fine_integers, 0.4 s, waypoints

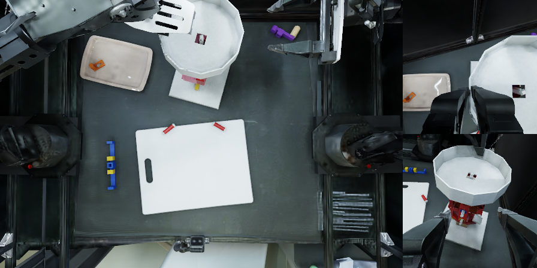R 229 -151 306, 1 94 -33, 99 4 14, 61. L 257 68 278, 39 -10 -91, -26 -97 0, 2. Camera 15 -8 701, 3 -1 -100, 0 -100 1
22948,-15148,30601,-13684,-15719,-11238,6101,25665,6806,27815,29988,-3972,6377,236

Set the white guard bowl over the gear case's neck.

23256,-15153,29850,-13823,-15543,-11015,6160,25752,6937,27223,29925,-3863,6370,0
